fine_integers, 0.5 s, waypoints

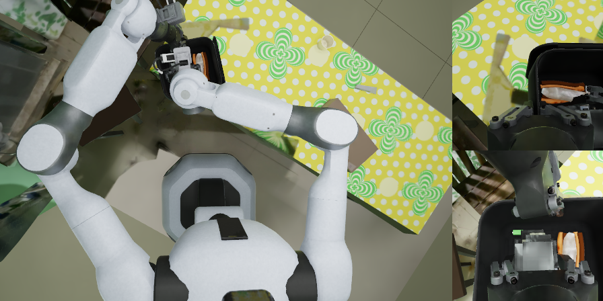R 543 124 142, 34 8 -94, 22 -98 0, 66. L 617 102 166, 2 -41 -91, -97 -22 8, 7. Camera 362 91 1156, -9 -11 -99, 1 -99 11
54349,12405,14180,-30337,-3288,-5406,6595,61747,10243,16599,22000,-17231,3964,702

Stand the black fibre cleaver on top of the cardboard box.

53560,12195,16722,-30372,-3288,-5360,5250,61747,10277,16586,21998,-17223,3958,0
